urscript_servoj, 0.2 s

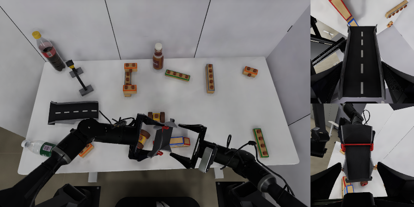R joints 22 57 -15 -62 -53 12, 170 -68 203, 37 93 -6, 82 -29 50, 99. L joints -32 71 -51 -68 53 -56, 171 6 229, 0 -91 -43, 83 -24 50, 92. Camera 2 13 852, 43 -1 -90, -2 -100 0
servoj([0.3787, 0.9957, -0.2628, -1.0839, -0.9290, 0.2162]) # right
rq_move(2) # right
servoj([-0.5629, 1.2308, -0.8982, -1.1952, 0.9310, -0.9716]) # left
rq_move(20) # left

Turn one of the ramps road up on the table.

servoj([0.3221, 0.9670, -0.2344, -1.1563, -0.9521, 0.2658]) # right
rq_move(0) # right
servoj([-0.5578, 1.2321, -0.8911, -1.1958, 0.9462, -0.9637]) # left
rq_move(51) # left
